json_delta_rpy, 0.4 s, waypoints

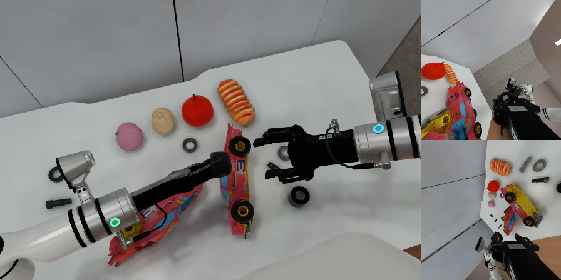R 303 -101 254, 30 81 -50, -68 -19 -71, 58. L 315 -10 255, 21 -97 -8, -48 -18 86, 45. Camera 122 48 748, 43 -12 -89, -28 -96 0

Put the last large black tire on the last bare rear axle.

{"right": {"position": {"x": -11.4, "y": -31.7, "z": -52.0}, "rotation": {"roll": -24.8, "pitch": -5.2, "yaw": 9.3}, "grip": 0.94}, "left": {"position": {"x": -10.3, "y": 35.5, "z": -35.7}, "rotation": {"roll": 23.7, "pitch": -1.8, "yaw": -7.4}, "grip": 0.00}}
